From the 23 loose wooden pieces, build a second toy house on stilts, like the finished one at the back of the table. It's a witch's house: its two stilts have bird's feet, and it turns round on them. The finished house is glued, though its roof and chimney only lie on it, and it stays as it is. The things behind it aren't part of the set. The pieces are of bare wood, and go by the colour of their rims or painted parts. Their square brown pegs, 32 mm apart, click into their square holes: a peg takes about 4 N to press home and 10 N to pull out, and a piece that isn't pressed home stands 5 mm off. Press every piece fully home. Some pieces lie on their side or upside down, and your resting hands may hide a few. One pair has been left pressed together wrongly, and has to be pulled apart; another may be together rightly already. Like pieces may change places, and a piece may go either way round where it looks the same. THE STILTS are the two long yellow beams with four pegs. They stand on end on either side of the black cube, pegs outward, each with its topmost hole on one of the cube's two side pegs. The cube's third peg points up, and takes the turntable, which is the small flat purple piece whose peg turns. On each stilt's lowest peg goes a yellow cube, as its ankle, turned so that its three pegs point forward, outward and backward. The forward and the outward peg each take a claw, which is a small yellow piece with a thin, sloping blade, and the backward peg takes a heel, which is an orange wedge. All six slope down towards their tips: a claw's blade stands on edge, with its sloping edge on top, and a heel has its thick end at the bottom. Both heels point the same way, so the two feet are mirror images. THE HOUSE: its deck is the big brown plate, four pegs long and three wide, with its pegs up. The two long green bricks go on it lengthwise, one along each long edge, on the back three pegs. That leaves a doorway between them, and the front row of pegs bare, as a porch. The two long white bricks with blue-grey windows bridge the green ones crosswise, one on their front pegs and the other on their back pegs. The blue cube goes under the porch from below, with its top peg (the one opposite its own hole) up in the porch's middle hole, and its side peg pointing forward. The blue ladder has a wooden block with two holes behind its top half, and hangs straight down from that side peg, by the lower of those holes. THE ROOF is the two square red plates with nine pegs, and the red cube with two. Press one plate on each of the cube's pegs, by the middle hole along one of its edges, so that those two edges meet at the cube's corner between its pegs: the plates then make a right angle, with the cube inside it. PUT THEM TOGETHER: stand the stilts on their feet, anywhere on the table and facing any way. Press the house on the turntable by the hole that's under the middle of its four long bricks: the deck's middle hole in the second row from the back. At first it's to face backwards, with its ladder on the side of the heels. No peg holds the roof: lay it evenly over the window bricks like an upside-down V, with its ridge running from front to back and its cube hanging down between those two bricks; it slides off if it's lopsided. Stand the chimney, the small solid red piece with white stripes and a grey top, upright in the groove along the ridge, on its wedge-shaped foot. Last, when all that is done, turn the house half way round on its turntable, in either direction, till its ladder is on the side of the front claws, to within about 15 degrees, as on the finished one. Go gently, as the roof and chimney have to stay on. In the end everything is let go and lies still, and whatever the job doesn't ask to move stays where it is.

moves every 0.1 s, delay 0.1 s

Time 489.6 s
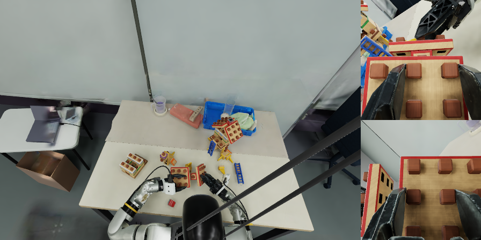C548 R535716357428489568542571557045e578725281 L514709343593523528509560420045e447704293

R486499501503500502490 L500498503
R486500501503500502490 L501500504
R486499501503500502490 L502502503
R486498501502500502490 L502501503
R488497499 L502499501
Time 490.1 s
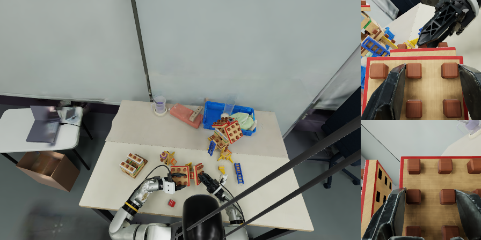C548 R533718359430486570543570557045e575727281 L514710345593522528509561421045e447705293

R490497499 L501498500
R491496498 L500497499
R492496498501498501490 L500496499
R492495498502498502490 L500496499
R492495498502498502490 L500496499
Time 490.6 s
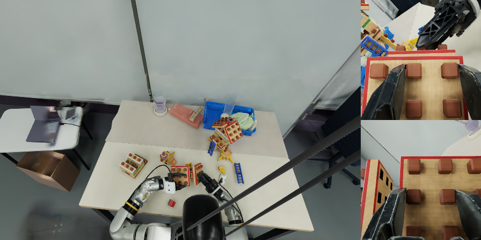C548 R532718359431486571543570556045e574727281 L514710345593523528509561421045e448706294

R494496498 L500496500
R496498499 L500497500
R497498499 L500498500
R498498499
R499499500
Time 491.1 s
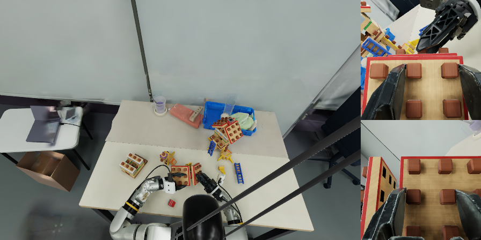C548 R530717359430484569541570558045e573727282 L514710345594522528509562422045e448706294

hold
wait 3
L500503500499500499490
L501506499
L501507500498500499490
L502510500
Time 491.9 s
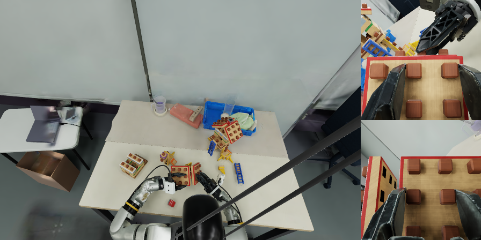C548 R530717358430484569541570558045e573727282 L515710345594521528509562422045e448706294

L502510501
L502508501
L501506501
L501504500
L501503500
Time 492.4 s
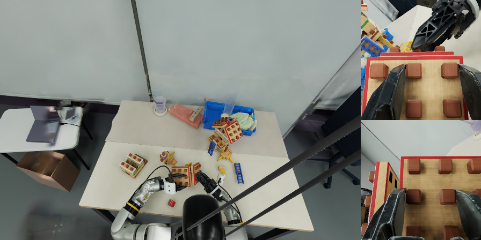C548 R530717359430484569541570558045e573727282 L515712345594521527509561421045e449707294

L501502500
L501502500
L500502500
hold
hold
hold
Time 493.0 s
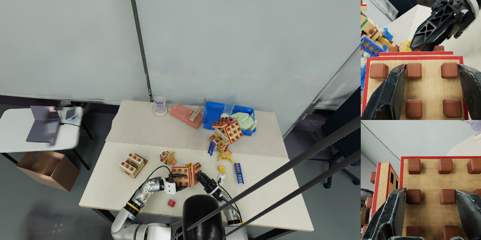C548 R530717359430484569541570558045e573727282 L515712345594521527509561421045e449707294

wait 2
L499500500500500501490
L498501500
L498501500
hold
L499501500
hold
L499502501
L500502501
L501502501
L502502501
L503502502
L503502502
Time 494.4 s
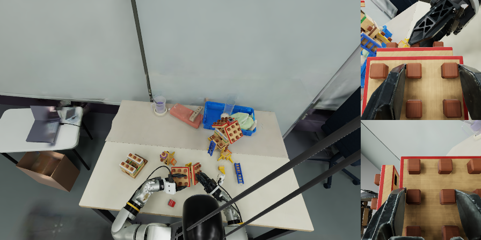C548 R530717359430484569541570558045e573727282 L515714346594522528509560421045e449707294

L503503502
R499497499500499500490 L501503502499501500490
R498495498501498501490 L500504502
R497494498502498501490 L499504502498501500490
R497492498502498502490 L499504502
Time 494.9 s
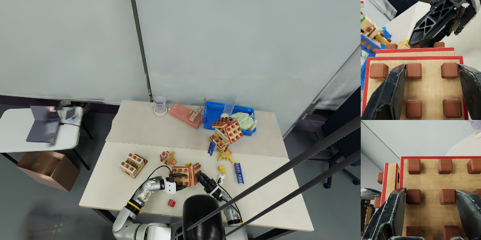C548 R529717358429485569541570558045e573727282 L516714346594522526508561421045e450708295

R498493498502498502490 L500506503
R498493498502498502490 L501507504
R497491497503498503490 L501508504497500500490
R495489496504497503490 L500508503496500501490
R493487495504496504490 L499509503496500501490
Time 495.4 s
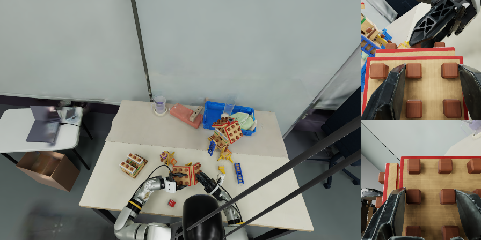C548 R530717359430485570542570558045e573727282 L516715347595520525508560421045e451709296

R492486494504495504490 L498509502495500501490
R492484494505495504490 L498510502495500501490
R491482493506494505490 L497511502494500501490
R490480492506494506490 L498512502494500501490
R489478492507494506490 L498512503494500501490
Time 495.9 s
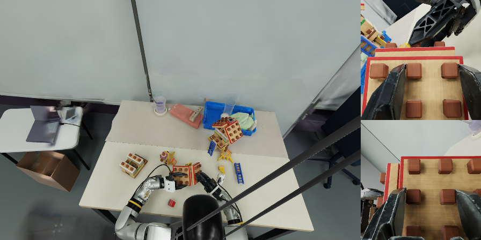C548 R530717359430485570543570558045e573727282 L516715348596518523508560420045e451710297

R488477491507493506490 L497513503494499502490
R487475490508492507490 L497514502494499503490
R489478491507493506490 L498513501495498503490
R491482492506494506490 L499511500495498504490
R493484493505495505490 L500509499496498504490
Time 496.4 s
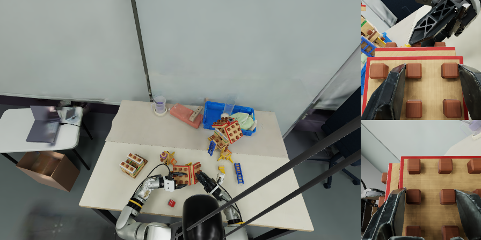C548 R530717359430485570543570558045e573727282 L516715348596517523509559420045e452710297

R495487494504496504490 L500508499497498504490
R497490495504497503490 L500506498498498504490
R498492496503498503490 L500505498499498504490
R499494497502498503490 L500504498499499504490
R500496498501499502490 L500503498499499503490
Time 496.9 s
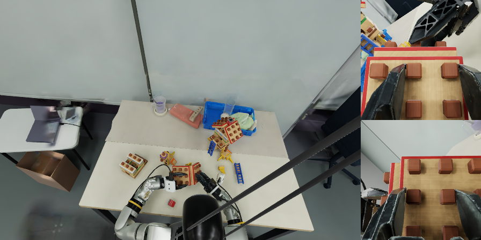C548 R529716359429484569542570558045e573727282 L516715348595519525509559420045e451709296

R500498498501499501490 L501502498500499503490
R501500499500500501490 L501501498
R503502500499501500490 L501500498501499502490
R502502500 L501501498
R502501500
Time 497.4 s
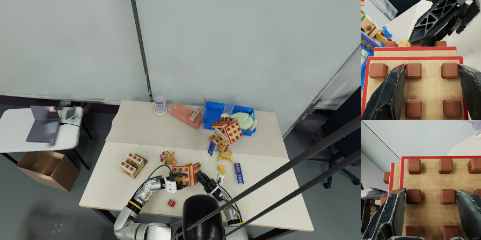C548 R529716358429484569541570559045e573727282 L516715348594521527509560420045e450709296

R502501500
hold
hold
hold
hold
hold
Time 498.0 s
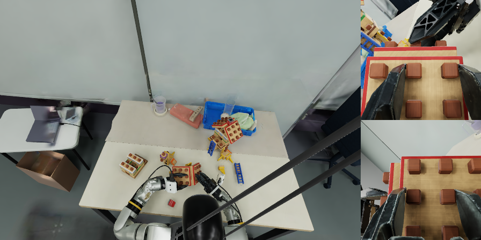C548 R530717358429484569541570558045e573727282 L516715347594521527509560421045e450709296

R500497500501499501490 L499501500499501499490
R498495499 L498503501497502498490
R497493499502498502490 L497504502496503497490
R496490498503498502490 L498505503495501496490
R495489498504498503490 L498506503495499497490
R495488497504497503490 L498506502494499496490
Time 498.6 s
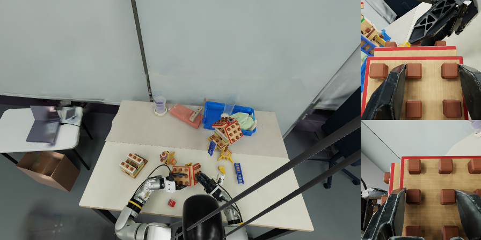C548 R529717358429485569541571558045e573727282 L516715348595519524509559420045e451710296

R495488497505497503490 L498506502493501495490
R494488497505497503490 L498507502496499496490
R494487497505497503490 L499508502500496499490
R494487497505497503490 L499507502501497505490
R494486497505497504490 L499506502501501511490
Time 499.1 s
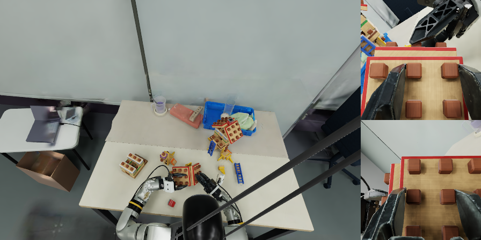C548 R529717358429485569541571558045e573727282 L516716347596514524512558419045e452711296

R494485497505497504490 L499506502496503509490
R494486496505496504490 L498506502492504505490
R493486495505495503490 L497509501491502498490
R491485494506495504490 L496511501493501494490
R491483494506495504490 L497511501496498496490
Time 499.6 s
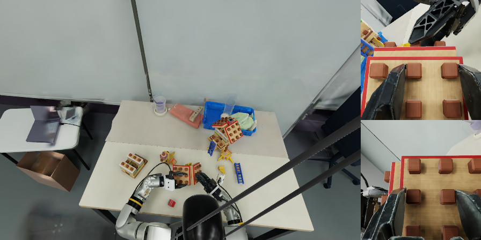C548 R529717359429485569541571557045e573727282 L516715348596519520505558419045e452709298

R491481494507495505490 L498511501498496500490
R490480494507494505490 L498511501496496502490
R490479493508494505490 L498511502494498503490
R491482494507495505490 L498509501494499503490
R493485495506496504490 L499508500495498503490
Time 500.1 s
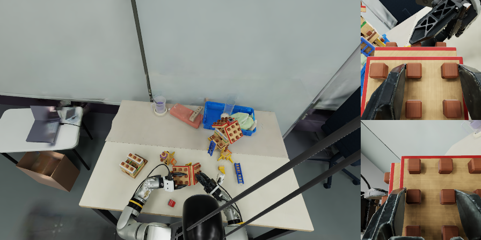C548 R529717359429485569542571557045e573727282 L515715348597515521509558419045e452711297

R495487496505497504490 L499506500497497503490
R497489497504497503490 L500505500498498503490
R498492498504498502490 L500504500499498503490
R499493498503499502490 L500503499499498503490
R500496499502499502490 L500502499499498502490
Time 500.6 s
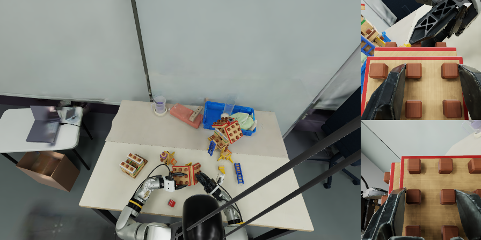C548 R529717358429485569541570558045e573727282 L516715348596517523509558419045e452710297

R501498500501500501490 L501501500500498502490
R502500501500501500490 L501500500
R502501502
R502500501
R502500501
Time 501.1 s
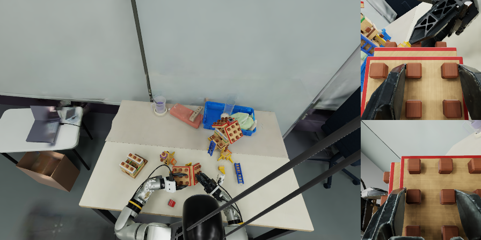C548 R529717358429485569541570558045e573727282 L516715347595519525509559420045e451710296

R502500501
R502500502
R501500502
R501500502
R501499501
R502499501
R501499501
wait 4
R502500501 L500499500501500500490
R502501502 L499499500
R503504502499502499490 L500497499502501499490
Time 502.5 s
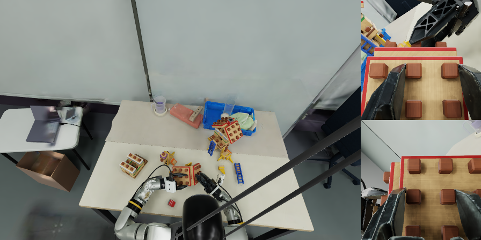C548 R530717358429484568540571558045e573727282 L516715347595519525509559420045e451710296

R505507503498503498490 L500496499
R505506502498503498490 L500497499
R504506502498502498490 L500497499
R504506502498502498490 L500497499
R504506502498502498490 L500497499
R504506502498502498490 L500497499
R504506502498502498490 L500497499
R504506502498502499490 L500497499
R504506502498502498490 L500497499
R502504501499501499514 L500498500
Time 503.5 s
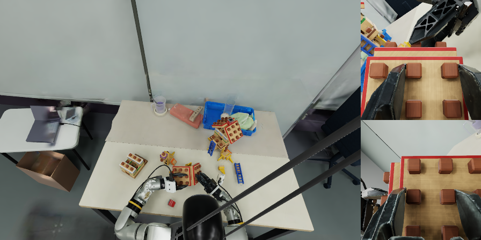C548 R530717358429484568540570559045e573727282 L516715347595519525509559420045e451710296

R500502500500500500509 L499499500500500500490
R507503494500500500507 L499499500
R506508482498496500500 L500497501
R509508480498497500500 L491492498502499497490
R507504482499497500500 L479490495502498497490
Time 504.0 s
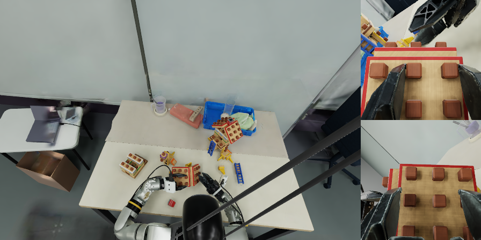C548 R534717357431484571543570557054e575726279 L515716347594522525508558419045e450709294

R502503488499497500500 L471486494502491493490
R498503493498497500500 L468482495503485489490
R496503495498497501500 L468480495503481487490
R496504495498497501500 L468475496505480487490
R495505495498497500500 L467479496505479487490
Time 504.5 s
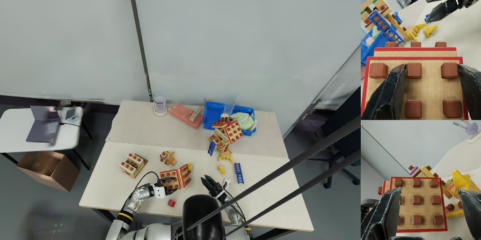C548 R536717355432483571543569558054e576726276 L501716343589516542527554421045e446705281

R495505495498497500500 L466481495506479488490
R496505496498497500500 L465485494505479488490
R496504497498497500500 L465487494505479488490
R498502498 L465491493504479488490
R499502499 L465494492504478489490
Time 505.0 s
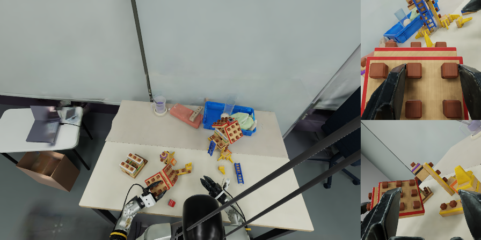C548 R535718353430484569541570558054e576726276 L486714339573504568558549435045e449703265

L463498491503478489490
L464500491503478489490
L464502490503478489490
L463503489502478489490
L462504488501478490490
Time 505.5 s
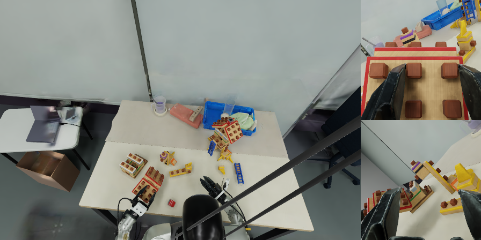C548 R535718353429485569541571558054e576725276 L472716335547494588582539459045e456705254

L462504488501478490490
L462505488501477489490
L462506488502477489490
L461506488501477490490
L461507489501477490490
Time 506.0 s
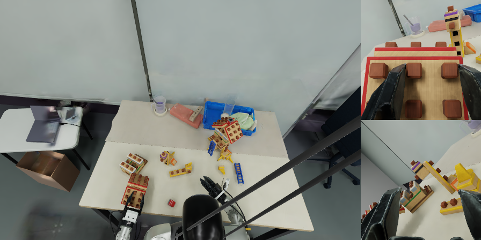C548 R535718353429485569541571558054e576725276 L456720331516490598596526487045e462706249

L461506493500477490490
L460507497500477489490
L462504507500477490490
L465502514500477490490
L472501520500478490490
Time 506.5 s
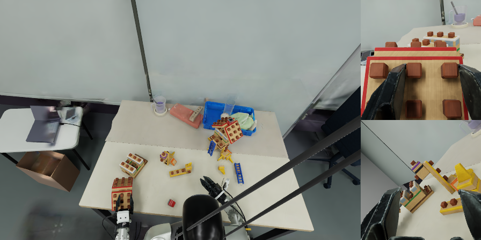C548 R535718353429485569541571558054e576725276 L440723331481491598597512520045e465709249

L480499521500481491490
L486499517500486493490
L491503512500489495490
L494506509500492496490
L496507508500493497490
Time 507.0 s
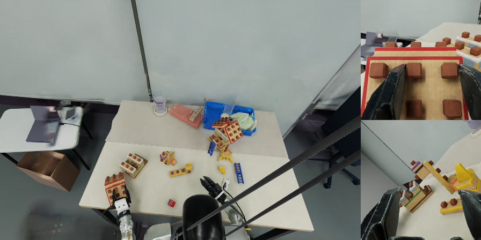C548 R535718353429485569541571558054e576725276 L432724340458495590591502542045e463714255

L496508506499494497490
L498506503500496498490
L500506500
L501507499
L502506499
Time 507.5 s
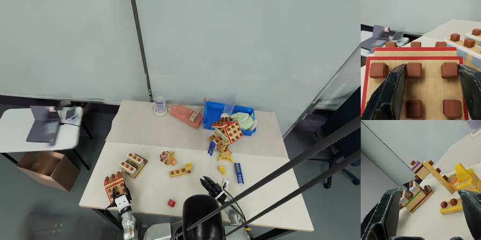C548 R535718353429485569541571558054e576725276 L430727342451498587587499549045e464717259

L503506499
L503504499
L503501499
L503498500
L503498500
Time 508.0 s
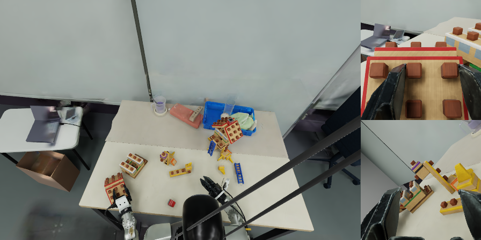C548 R535718353429485569541571558054e576725276 L430729342451498587587500549045e465718259

L503498500
L503498500
L502498500
L502499500
hold
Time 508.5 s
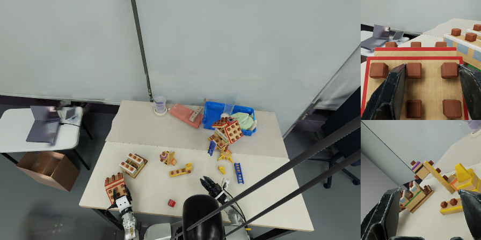C548 R535718353429485569541571558054e576725276 L430729342451497587587499549045e465718260

hold
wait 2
L500503499
L500505499
L500509499499499501490
L499507500
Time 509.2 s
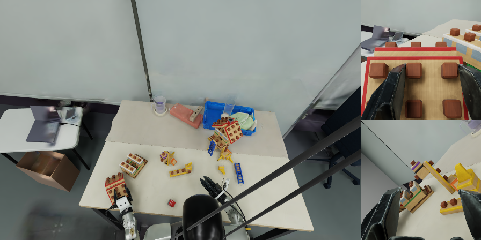C548 R535718353429485569541571558054e576725276 L431730342451496587587499549045e466718260

L500507501
L499507500
L499506500
L499504500
hold
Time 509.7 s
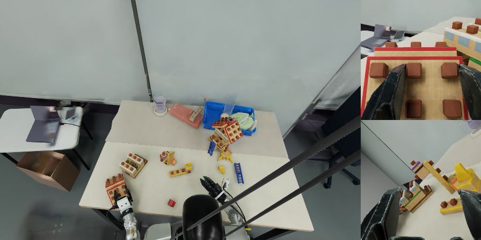C548 R535718353429485569541571558054e576725276 L431732342451497587587500549045e466719260

hold
hold
R494497506497502493500 L500505500499499500514
R487494512494503486500 L500509499498499499509
R481489515494503482500 L504508491498499499506
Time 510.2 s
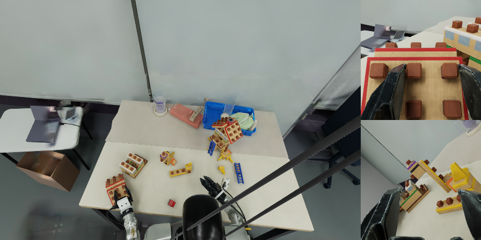C548 R535719355430490571546570555054e577725278 L431732342451496587587500549050e467719260

R479489515493503481500 L508509483497499499500
R480492515494504480500 L511505481
R480494513495504479500 L511501484
R481501513497506479500 L507502491
R481506513499506479500 L503502496
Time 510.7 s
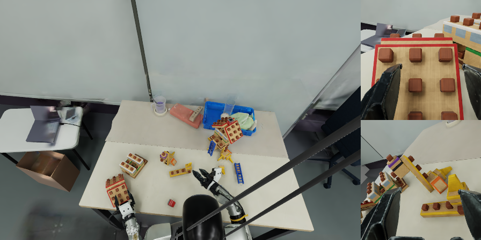C548 R527715363437517576569556546054e577725291 L434734336450497587587501550054e469718256

R486515511501507479500 L501503499
R492521509503508478500 L501504499
R497525506504510479500 L500504498
R498522505507509480500 L500504498
R499513503506506487500 L500504499
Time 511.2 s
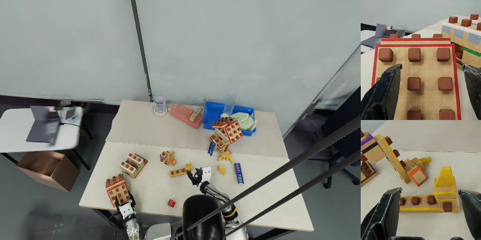C548 R522723366452533582587532538054e572725297 L434733336450496587587501550054e470718256

R500512502506506488500 L500503499
R500510502507506490500 L500502499
R500510502507506490500
R500506502506505492500
R500504502506504494500
